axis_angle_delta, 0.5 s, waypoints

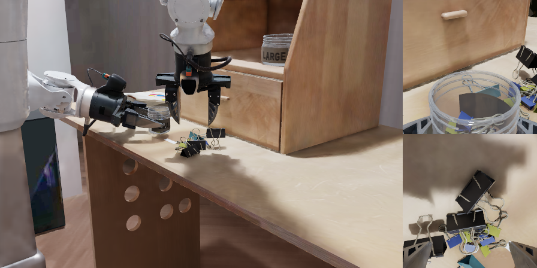R 375 -69 67, 19 20 -96, -71 70 0, 59. L 381 73 35, 69 -68 -26, -70 -71 0, 50. Camera -197 -792 323, 61 74 -29, 77 -64 -1

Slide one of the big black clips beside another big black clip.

right position: 0.4 -0.2 -0.7; rotation: 0.41 0.29 0.86 3.0; gripper: 5.2
left position: 0.0 0.0 0.0; rotation: 0.70 0.41 0.59 0.5; gripper: 0.9
